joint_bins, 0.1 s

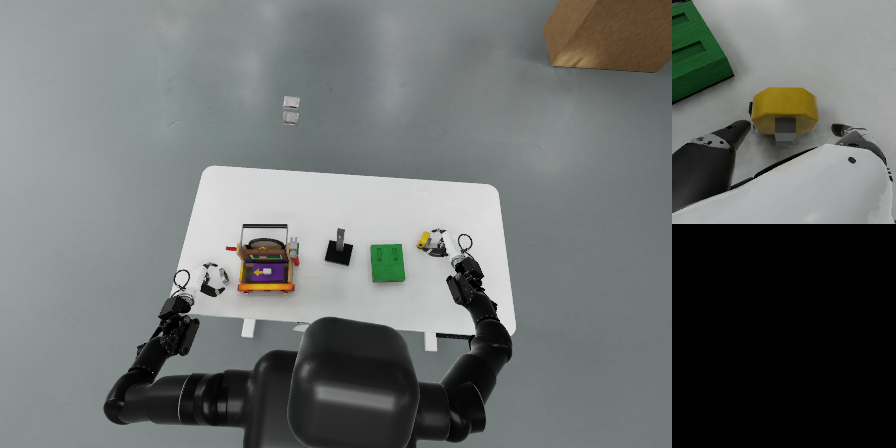R joints 38 -28 25 38 -67 -4 4, 525 -332 30, 36 65 -67, 88 -47 2, 71, tips -17 104 205, -14 192 215, -32 110 174, -53 115 167, -72 125 156. L joints 6 42 -60 -74 88 9 1, 347 400 47, 29 -64 -71, 91 41 -1, 79, tips 29 97 189, 28 206 193, 39 126 148, 60 131 142, 82 134 135. Camera 37 5 1247, 41 0 -91, 4 -100 1

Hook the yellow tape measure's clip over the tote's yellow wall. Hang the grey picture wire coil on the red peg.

129 132 128 122 128 128 130 218 128 128 128 128 128 128 128 128 128 128 128 128 128 128 128 126 126 129 129 129 128 129 255 128 128 128 128 128 128 128 128 128 128 128 128 128 128 128
